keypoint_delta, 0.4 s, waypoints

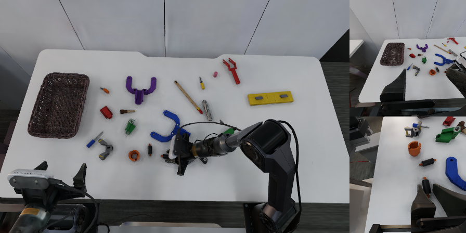R 2 885 224, -72 70 1, 15 13 98, 31. L -283 618 123, 4 51 86, 100 0 -5, 99. Camera 903, 2 91 41, 100 -3 0

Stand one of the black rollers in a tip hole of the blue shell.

R497500499501499506499497497 L500500500
